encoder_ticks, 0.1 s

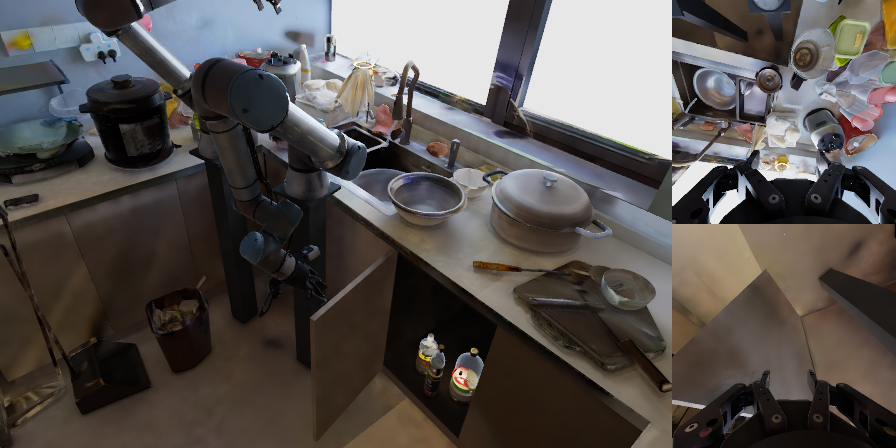R joints -93 -40 143 -157 -67 -150, -190 -443 -92, 52 -43 -74, 64 77 0, 62. L joints 71 -127 113 -103 -82 -14, 371 266 525, 50 -2 -87, 4 100 0, 88. Camera -960 -1035 897, 65 47 -60, 60 -80 2
992,1590,3672,263,1291,339,62,2856,598,3331,874,1119,1883,88

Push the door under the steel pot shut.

1046,1589,3636,295,1306,363,62,2856,598,3331,874,1119,1883,88
